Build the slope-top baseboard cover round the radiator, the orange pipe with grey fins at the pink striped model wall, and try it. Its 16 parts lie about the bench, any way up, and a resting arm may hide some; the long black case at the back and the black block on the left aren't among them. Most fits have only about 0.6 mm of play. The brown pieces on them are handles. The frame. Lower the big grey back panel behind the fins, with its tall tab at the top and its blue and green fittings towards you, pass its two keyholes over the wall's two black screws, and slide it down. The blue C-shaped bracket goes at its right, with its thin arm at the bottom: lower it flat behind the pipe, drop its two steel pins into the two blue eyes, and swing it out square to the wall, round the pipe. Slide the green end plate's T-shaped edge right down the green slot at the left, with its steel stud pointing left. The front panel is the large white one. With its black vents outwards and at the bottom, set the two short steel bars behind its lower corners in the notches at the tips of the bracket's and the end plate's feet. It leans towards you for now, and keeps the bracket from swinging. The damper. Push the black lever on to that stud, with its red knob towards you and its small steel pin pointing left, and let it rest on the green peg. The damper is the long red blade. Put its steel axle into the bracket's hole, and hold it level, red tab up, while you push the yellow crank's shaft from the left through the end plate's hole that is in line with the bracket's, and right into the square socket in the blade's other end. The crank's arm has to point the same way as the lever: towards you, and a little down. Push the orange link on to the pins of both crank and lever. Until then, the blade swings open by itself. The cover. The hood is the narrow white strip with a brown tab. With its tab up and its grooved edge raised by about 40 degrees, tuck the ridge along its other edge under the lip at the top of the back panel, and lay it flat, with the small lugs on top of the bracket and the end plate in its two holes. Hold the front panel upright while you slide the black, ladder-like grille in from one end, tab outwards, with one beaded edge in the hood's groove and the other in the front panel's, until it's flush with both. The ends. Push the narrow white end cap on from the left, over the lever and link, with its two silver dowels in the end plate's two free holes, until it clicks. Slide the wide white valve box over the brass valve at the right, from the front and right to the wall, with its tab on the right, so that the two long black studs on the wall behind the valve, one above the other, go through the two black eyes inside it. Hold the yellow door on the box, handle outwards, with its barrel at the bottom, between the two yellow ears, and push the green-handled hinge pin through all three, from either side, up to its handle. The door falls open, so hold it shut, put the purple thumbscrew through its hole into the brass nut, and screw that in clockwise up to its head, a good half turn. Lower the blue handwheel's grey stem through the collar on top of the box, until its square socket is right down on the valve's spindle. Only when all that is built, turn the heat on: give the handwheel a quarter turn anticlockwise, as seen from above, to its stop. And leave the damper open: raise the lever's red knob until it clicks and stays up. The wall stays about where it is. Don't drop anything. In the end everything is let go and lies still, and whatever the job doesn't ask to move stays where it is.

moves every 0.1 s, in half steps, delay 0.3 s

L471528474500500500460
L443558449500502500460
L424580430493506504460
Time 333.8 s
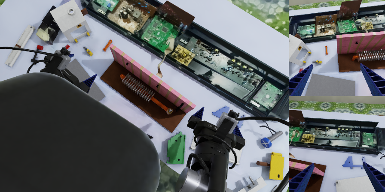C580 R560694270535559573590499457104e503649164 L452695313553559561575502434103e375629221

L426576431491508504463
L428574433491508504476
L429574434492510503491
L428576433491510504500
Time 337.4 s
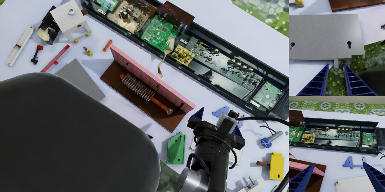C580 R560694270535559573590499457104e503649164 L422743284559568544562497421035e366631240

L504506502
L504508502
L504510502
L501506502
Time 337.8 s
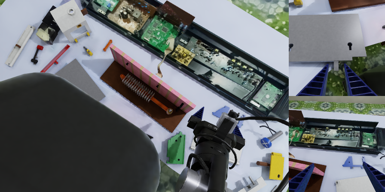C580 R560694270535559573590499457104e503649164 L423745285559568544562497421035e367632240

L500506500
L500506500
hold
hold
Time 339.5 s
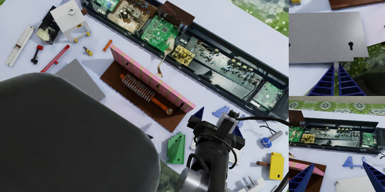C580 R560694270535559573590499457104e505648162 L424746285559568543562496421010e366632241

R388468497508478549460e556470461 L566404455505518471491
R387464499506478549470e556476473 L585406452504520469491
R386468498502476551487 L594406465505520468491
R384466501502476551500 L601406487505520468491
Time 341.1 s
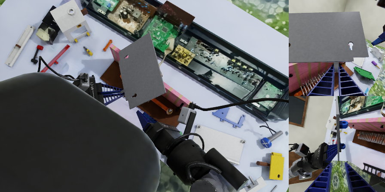C580 R497676271446545571558581493029e525645159 L486690288597517516519478404010e366635266

L502496499
L503496501
hold
R492510513
R481518526
R479520530
R480518528
R485516521
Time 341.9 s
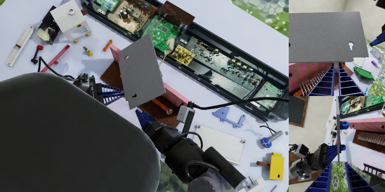C580 R495678273446545571558581492029e525646161 L486690288597517516519478404010e366635266

R489512517
R493508512
R495504508
R499502503500500500470
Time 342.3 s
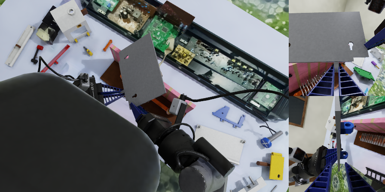C580 R492681278446545571557582493029e523649165 L486690288597517516519478404010e366635266

R501502502500500500470
R500502500500500500485
hold
hold
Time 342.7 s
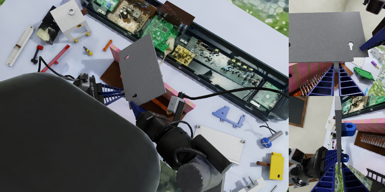C580 R491681279446545571557582493004e522650166 L486690288597517516519478404010e366635266

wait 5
L500500500500500500514
L500500500500500500513
L499500498500500500510
hold
hold
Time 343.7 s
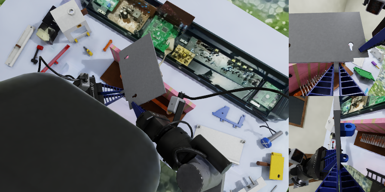C580 R491682279446544571557582493004e522650166 L486690288597516516519478404021e366635266

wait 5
L472496497
L445492493
L445486493507510496500
L461480495515522490500
L486480500529538486500
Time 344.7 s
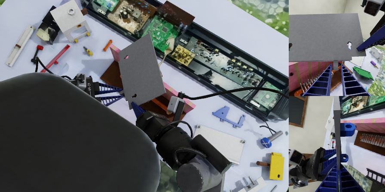C580 R491681279446544571557582493004e522650166 L481689287597516515519478404021e364632268

L506476501537550480500
R510478472484510523497 L514478507542552480500
R520456442467520545497 L515482509546552482500
R528454437463522550497 L517484511547550484500
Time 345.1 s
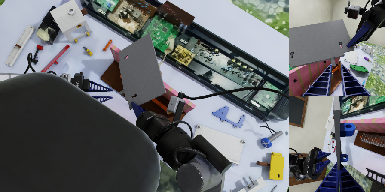C580 R491681279446544571557582493004e523649165 L477682285600503492492497400021e365628279

R528458444464522552497 L518486512547550484500
R529466453464522552497 L518490512548548486500
R528474458463522550497 L521490515549546487500
R528484465462522551497 L520492513552546488500
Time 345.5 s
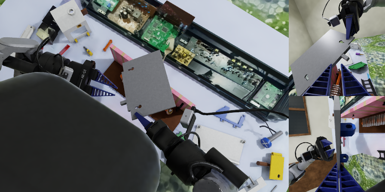C580 R495672267440541569520591464004e523645159 L480678286589500454457533416021e375629296

R527488473463522553497 L520492513554544488500
R526496481463524553497 L522494512554542488500
R523502487463524553497 L520496513556542490500
R519508497463522553497 L519496511557540492500
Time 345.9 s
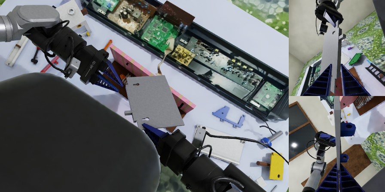C580 R500666260436535569478577441004e524641154 L484677288569515429438563453021e387626309

R518514505463522553497 L521494510558540491500
R514520517463522553497 L518496510559538492500
R509524525464522555497 L518496510561536494500
R504532536464522555497 L514498507562534496500
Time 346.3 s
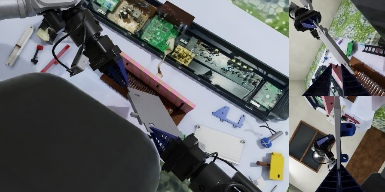C580 R505667259436529571443543430004e523641153 L488677290548543424436577503021e396619318

R500542543464522555497 L514498507563532495500
R490560566479512533497 L508496502536518496500
R481574584493504512497 L504494495508506497500
R487544554
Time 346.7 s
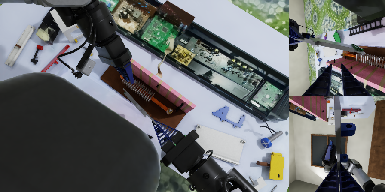C580 R506674266437523574423497436004e523644158 L491678293533574441446565552021e401610323

R494512516
hold
hold
hold
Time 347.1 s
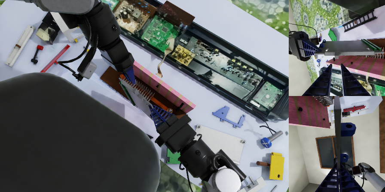C580 R504683277438522575422491438004e523650167 L491677292532576443448564556021e403608324

L506514491
L511526481
L512528475
L512526478
L510522482
L506518487
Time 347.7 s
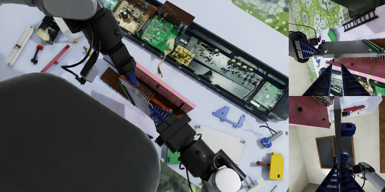C580 R504683277438522575422491438004e523650167 L493681289532576443448564556021e404610324

L505512492
L501506494
L501504497500500500479
L501502497500500500479
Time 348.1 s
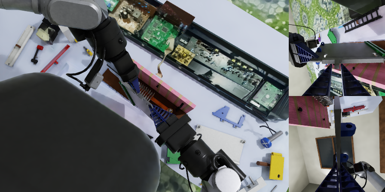C580 R504683277438522575422491438004e523650167 L495685286532576443448564556021e406612324

L501500497500500500491
L501500497500500500491
L501500497500500500491
hold
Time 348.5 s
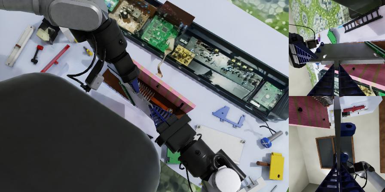C580 R504683277438522575422491438004e523650167 L495685286532576444448564557010e406613324

hold
hold
hold
R500500500500500500514
R500500500500500500513
R500500500500500500510
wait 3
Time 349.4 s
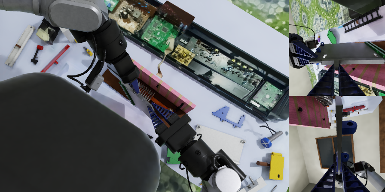C580 R504683277438522575422491438015e523650167 L495685286532576444448564557010e406613324

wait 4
R518494476
R537488454
R540500459495500482500
R529510474492500465500
R512504490497500478500
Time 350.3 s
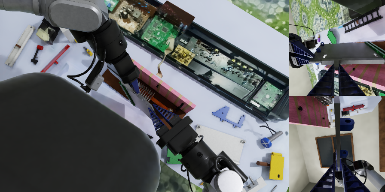C580 R507682272437522575422490438016e524648164 L495685286532576444448564557010e406613324

R502498496
L505494511516500525491
L510488522532500549491
R501518504496500469500 L518478524547498543492
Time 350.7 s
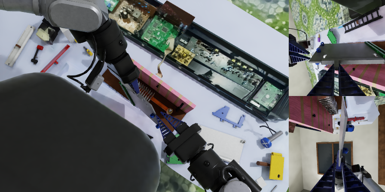C580 R511683270441533574422500438016e526645160 L495685286532576444448564557010e410611325

R500532512495496437500 L513486527557490537491
R494522516501490428500 L510486520561484525491
R494520516505486430500 L510486520564482513492
R491522515509482432500 L520510530538492507492e572456482
